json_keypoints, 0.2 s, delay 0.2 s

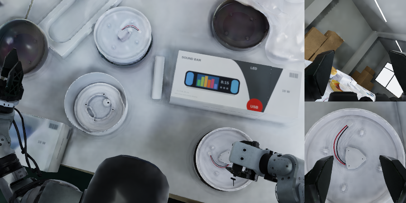R 205 -198 120, 3 55 -83, 100 -5 0, 56. L 251 351 281, 84 -15 53, -49 -62 61, 69. Camera 105 -11 978, 20 6 -98, 30 -96 0
{"right": {"points": [201.6, -263.8, 220.6, 167.4, -195.9, 120.3, 243.0, -199.6, 120.6]}, "left": {"points": [150.8, 369.5, 217.8, 229.1, 323.7, 308.1, 273.3, 379.1, 253.8]}}

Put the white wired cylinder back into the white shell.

{"right": {"points": [202.2, -264.3, 213.3, 170.7, -196.3, 113.4, 240.2, -199.4, 113.6]}, "left": {"points": [150.7, 369.8, 217.8, 228.6, 323.5, 308.4, 273.4, 379.6, 253.5]}}
